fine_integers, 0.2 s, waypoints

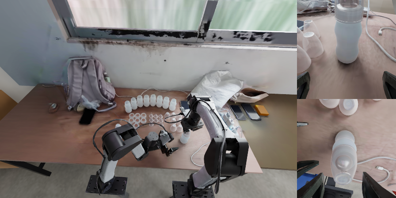R 272 -217 148, -5 0 -100, 34 -94 -2, 53. L 245 -135 49, 36 -88 -30, -92 -39 4, 97. Camera -87 -3 799, 67 4 -74, 6 -100 0
27217,-21689,14778,-30861,-5338,805,5269,24538,-13538,4877,17672,-11267,12587,9691

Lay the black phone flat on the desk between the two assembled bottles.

27509,-22044,17048,-30945,-5084,-465,5404,25464,-9943,9149,18595,-10951,13272,9780
